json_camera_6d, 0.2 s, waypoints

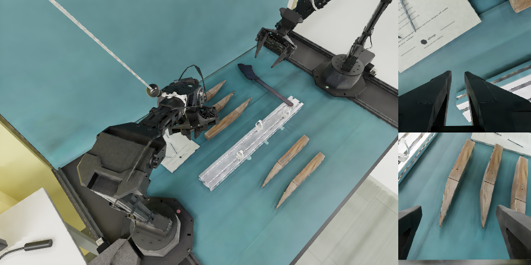R 245 -270 959, -55 82 -18, -84 -54 11, 65. L -21 10 819, 0 55 84, 97 -22 14, 11. Camera 792, 0 -56 -83
{"right": {"position": [0.245, -0.270, 0.959], "rotation": [0.002, -0.209, -0.978, -0.836, -0.537, 0.113], "gripper": 0.065}, "left": {"position": [-0.021, 0.010, 0.819], "rotation": [-0.261, -0.808, 0.528, 0.965, -0.220, 0.141], "gripper": 0.011}}

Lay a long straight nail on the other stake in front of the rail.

{"right": {"position": [0.245, -0.270, 0.959], "rotation": [0.001, -0.209, -0.978, -0.836, -0.537, 0.114], "gripper": 0.066}, "left": {"position": [-0.053, 0.014, 0.828], "rotation": [-0.390, -0.764, 0.515, 0.921, -0.319, 0.225], "gripper": 0.011}}
